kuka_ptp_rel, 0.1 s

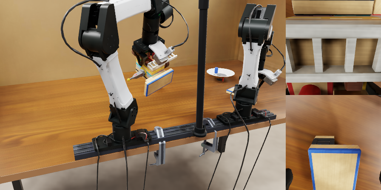R joints -51 71 45 -62 0 109, 120 -393 80, 1 0 -100, -34 94 0, 95. L joints -53 69 77 -80 -18 106, 176 95 248, 41 -6 -91, -33 92 -20, 63. Camera -722 420 517, 87 -30 -40, -33 -95 -1

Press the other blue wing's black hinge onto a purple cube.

R: PTP_REL {A1 0.14, A2 0.39, A3 -0.41, A4 0.50, A5 0.06, A6 0.08}
R: GRIP(95.6)
L: GRIP(22.7)
